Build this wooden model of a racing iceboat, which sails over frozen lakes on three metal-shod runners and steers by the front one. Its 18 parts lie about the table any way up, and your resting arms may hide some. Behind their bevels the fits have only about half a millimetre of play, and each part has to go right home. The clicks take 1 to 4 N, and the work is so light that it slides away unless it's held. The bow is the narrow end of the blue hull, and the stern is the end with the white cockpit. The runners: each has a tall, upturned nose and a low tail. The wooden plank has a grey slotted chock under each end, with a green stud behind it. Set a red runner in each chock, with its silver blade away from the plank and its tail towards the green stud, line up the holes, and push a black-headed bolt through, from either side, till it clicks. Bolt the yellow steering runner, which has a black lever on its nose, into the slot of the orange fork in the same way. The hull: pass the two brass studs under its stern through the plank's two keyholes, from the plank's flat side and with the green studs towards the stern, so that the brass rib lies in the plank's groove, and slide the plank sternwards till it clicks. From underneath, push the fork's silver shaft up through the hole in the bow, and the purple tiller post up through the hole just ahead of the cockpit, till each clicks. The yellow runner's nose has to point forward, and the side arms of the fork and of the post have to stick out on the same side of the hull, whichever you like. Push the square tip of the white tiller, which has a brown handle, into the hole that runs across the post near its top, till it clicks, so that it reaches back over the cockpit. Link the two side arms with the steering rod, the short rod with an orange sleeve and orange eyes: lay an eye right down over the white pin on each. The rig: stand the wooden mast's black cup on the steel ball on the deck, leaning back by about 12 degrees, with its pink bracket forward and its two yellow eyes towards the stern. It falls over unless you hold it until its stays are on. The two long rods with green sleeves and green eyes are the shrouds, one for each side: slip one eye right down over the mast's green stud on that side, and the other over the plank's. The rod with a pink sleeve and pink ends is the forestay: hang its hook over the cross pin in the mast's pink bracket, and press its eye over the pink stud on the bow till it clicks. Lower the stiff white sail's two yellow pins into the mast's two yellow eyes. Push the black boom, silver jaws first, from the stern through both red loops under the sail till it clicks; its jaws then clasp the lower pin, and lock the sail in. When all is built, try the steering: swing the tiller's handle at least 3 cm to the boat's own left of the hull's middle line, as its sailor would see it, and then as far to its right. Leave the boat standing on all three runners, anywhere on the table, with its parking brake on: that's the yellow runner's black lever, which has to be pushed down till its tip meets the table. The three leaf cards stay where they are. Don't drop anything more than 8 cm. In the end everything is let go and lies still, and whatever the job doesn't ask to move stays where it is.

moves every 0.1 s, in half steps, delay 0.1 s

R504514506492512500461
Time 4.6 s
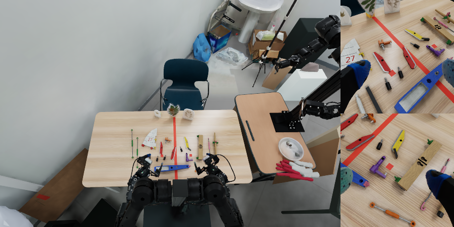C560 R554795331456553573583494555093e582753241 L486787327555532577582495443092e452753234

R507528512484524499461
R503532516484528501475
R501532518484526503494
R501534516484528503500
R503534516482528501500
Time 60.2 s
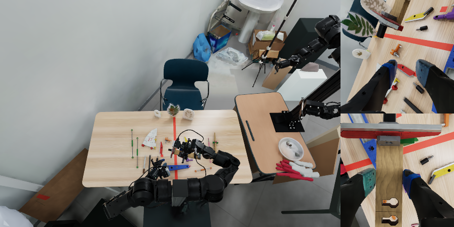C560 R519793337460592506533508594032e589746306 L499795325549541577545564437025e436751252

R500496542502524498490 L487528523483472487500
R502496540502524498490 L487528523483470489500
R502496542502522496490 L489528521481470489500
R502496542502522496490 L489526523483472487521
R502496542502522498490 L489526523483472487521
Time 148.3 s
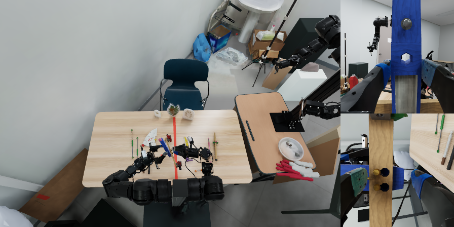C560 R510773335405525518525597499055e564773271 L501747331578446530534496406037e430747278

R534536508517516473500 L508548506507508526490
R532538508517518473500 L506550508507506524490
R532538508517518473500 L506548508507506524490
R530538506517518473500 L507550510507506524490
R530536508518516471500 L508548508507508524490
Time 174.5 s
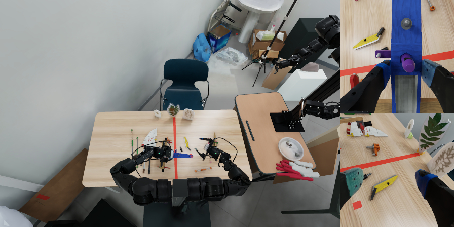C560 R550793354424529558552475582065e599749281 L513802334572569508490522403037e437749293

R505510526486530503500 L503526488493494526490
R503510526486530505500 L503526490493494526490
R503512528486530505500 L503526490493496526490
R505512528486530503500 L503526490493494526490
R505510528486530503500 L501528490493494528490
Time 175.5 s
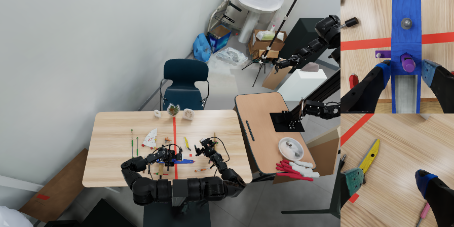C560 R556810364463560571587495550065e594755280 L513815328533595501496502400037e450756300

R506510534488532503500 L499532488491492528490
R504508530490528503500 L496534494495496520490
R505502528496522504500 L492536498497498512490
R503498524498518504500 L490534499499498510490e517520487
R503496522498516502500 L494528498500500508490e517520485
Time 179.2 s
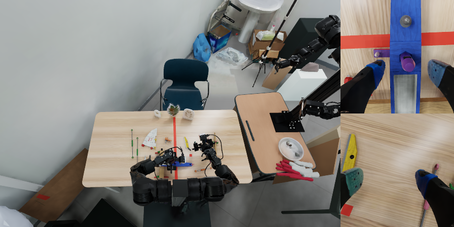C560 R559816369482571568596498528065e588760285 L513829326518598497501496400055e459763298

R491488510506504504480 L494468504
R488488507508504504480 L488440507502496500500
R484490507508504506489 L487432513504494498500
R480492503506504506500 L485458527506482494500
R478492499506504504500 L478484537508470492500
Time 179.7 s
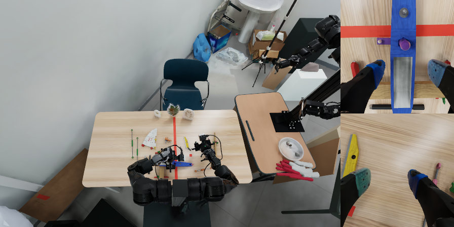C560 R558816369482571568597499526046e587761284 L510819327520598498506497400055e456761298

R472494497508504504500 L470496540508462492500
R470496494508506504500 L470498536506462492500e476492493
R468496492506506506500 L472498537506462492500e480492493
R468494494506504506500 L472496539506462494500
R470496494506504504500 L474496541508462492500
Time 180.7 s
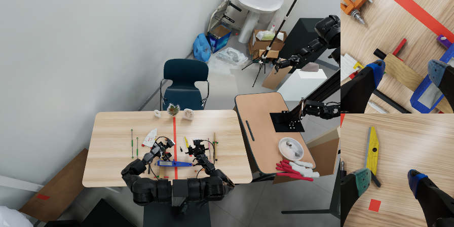C560 R547819361486570570598500519046e583765280 L498817347525593527567504426055e449761293

R470494494506504504500 L468500538506462492500
R472496495506506504500 L470500536506462492500
R470496494506506506500 L470498534506462492500
R470498494506506506500 L472500535506462492500
R482494501508504504500 L487500521502478494500
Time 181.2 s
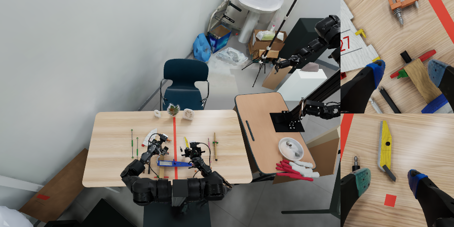C560 R541821358487570570599502516046e580767279 L490816357519589541588503453055e450762292

R485496509508502504500 L489500517502482494500
R489500513506504502500e478512497 L485498523504476494500
R487502513504504502500e474512497 L483498523504476494500
R493496514506504504500 L491500512500486496500
R501496514506504502500 L493500510500488498500
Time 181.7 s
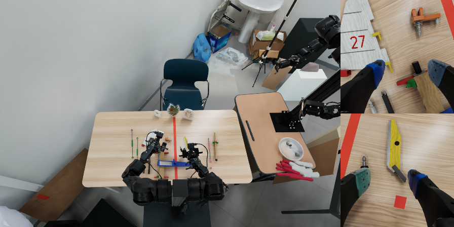C560 R538823358486569571599502517046e576769278 L486816362515587546594501467055e451762292

R501496516506504502500 L493500512502488496500
R499494520506504502500 L491498514502488496500
R499494520506504504500 L491500512502486496500
R497492522508504504500 L493500512502486496500
R497492520508504502500 L493500512502488498500
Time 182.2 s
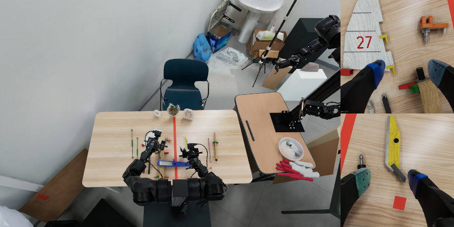C560 R538825358487570570599502517046e575769279 L484816364512586549597499477055e452763292

R497490518506504502500 L496500508500494498500
R499488516506504504500
R499488514506504504500
R499488514506504502500
R499488514506504502500
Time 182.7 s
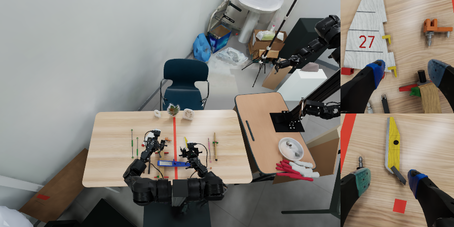C560 R538825359487570571599502517046e574769279 L483816365511586549598498481055e453763292

R497488514508502504500
R497488512506502504500
R499488512506504502500
R501488514506504502500
R499488512506504504500
R499488512506504504500
R499488512506504502500
R499488514506504502500
R499500524506504502500
R496510534508506504500
R494514540508506504500
R496516540506508504500
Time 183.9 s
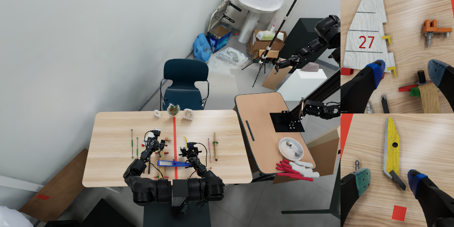C560 R538829362487570571599502516046e571770282 L483816365511586549598498481055e453763292

R498508536506506502500
R496504532506504502500
R497498526508504502500
R497496520506504504500
R497492516506504504500
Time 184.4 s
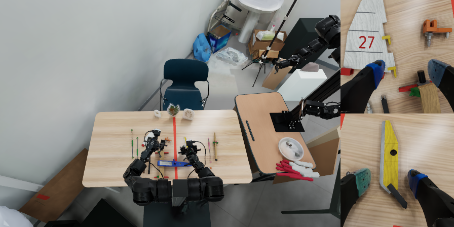C560 R537833366488570571599501515046e567770286 L483816365511586549598498481055e453763292

R499488516506504504500
R497488514506504504460
R499488514506504502460
R499488514506504502469
R497486514508504504477
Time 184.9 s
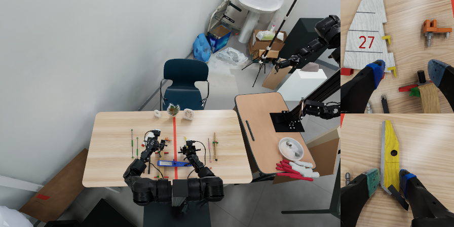C560 R537833367488569571599501515024e567770286 L483816365511586549598498481055e453763292

R497486514508504504477
R497488512506504502477
R497480512506504502490
R495474512506504504490
R495462514508502504490
R503458512506504502490
R503452512506504502490
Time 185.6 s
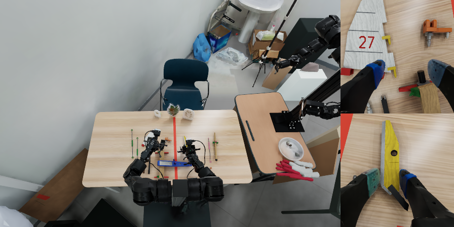C560 R537829367488570571599502514024e568770286 L483816365511586549598498481055e453763292

R499450514508502502490
R501464512508502502490
R501480512508504502490
R501490510506504502490
R501490510506504502490
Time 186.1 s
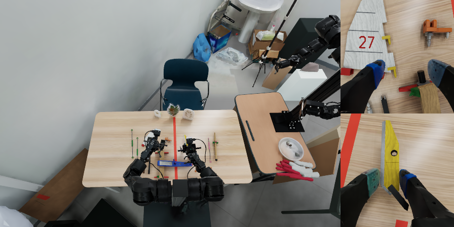C560 R536824367488569571599502515023e571770285 L483816365511586549598498481055e453763292

R501488512506504502490
R501488512506504502490
R501488512506504502490
R501488512506504502490
R501488512506504502490
R499486512506502502490
R501488512506502502490
R502492508506502502490
R500492508504504502490
R499490510
R500490508
R500492508
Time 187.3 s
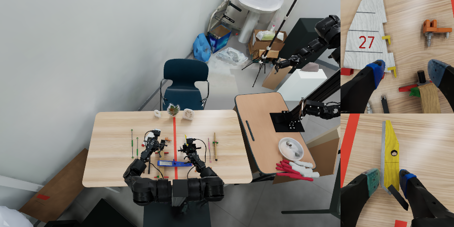C560 R537824367489569572599502514023e571770285 L483816365511586549598498481055e453763292

R500492508
R500492508
R500492508
R500492508
R500492508
R500494506
R498496504
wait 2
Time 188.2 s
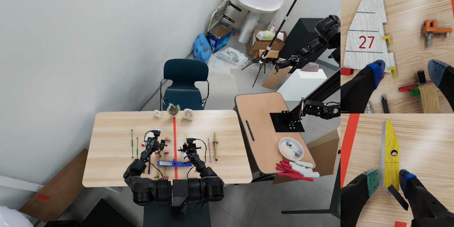C560 R537823368489568572599502513023e572769284 L483816365511586549598498481055e453763292

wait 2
R496480492510488495490 L504502498500500500474
R493462482519476489490 L506502498500500500474
R495458472521470483490 L508504498500500500486
R492462470519470483490 L508506498
R489460471519470483490 L508506496
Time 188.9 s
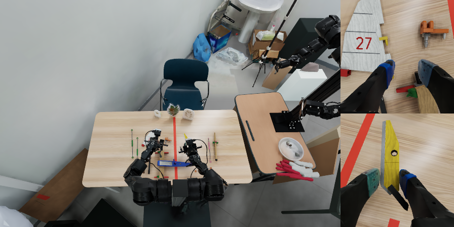C560 R536814365482558580595490528023e578767281 L485816365513586550598497481031e454764292

R490460469519470485490 L508508494
R490460469519470485490 L512508495
R490460469521470483490 L512510495
R490460469521470483490 L512510495
R490462467519470483490 L510510493
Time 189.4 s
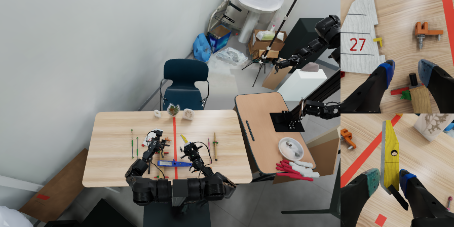C560 R533803359469545584583470547023e587762278 L488817365512586550598497481031e455764293

R490462467519470483490 L514512493
R490460469519470485490 L514512493
R492462468519470485490 L512510493
R492460470519470483490 L510510493
R490462467517472483490 L512512495
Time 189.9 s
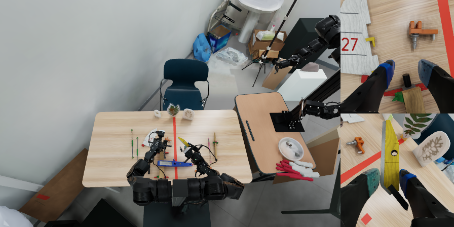C560 R531792352454536581564449558023e596754277 L491819364512586550598497481031e457765293

R490460469519472483490 L514512495
R490462467519470483490 L512512495
R492462470519470483490 L510512495
R492462470519470483490e522464493 L510514495
R492460470519472483490e520464493 L510514495
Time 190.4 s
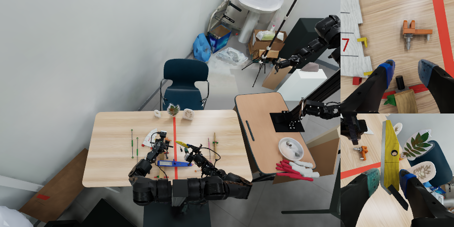C560 R528781344439529573539431560023e602745276 L495821364512586550598497481031e460766293

R495458472519472485490 L508516498
R493458472521472485490 L504518500
R497478484513484489490 L500512500
R497480486511486491490 L500510500
R497474484513482489490 L500510502
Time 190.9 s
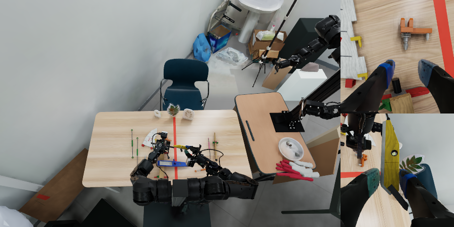C560 R527774338429527565521420556023e606737276 L496824364512586550598497482031e462766294

R497472486513482489490 L500510504
R498484492508490492490 L500506504
R498488492506492494490
R499488490506490494490 L502502502
R498486492508490494490 L500504502
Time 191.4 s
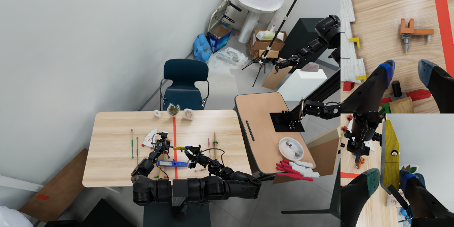C560 R526769335423526559510415551023e607732276 L496825365512586550598497482031e463766294

R498486492508492494490 L500504502
R498486492506492494490 L500504502
R498488492506490492490 L502504502
R500492494506492494490
R500496496
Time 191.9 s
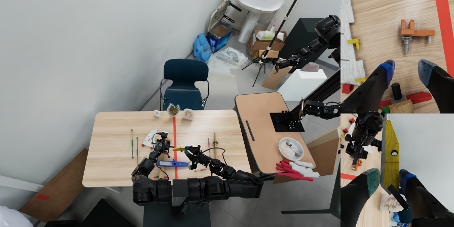C560 R526766333420526555503412547023e608730276 L496826365512586550598497482031e464766295

hold
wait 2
L504512506
L507526512
L509534513498500502500
L505534512
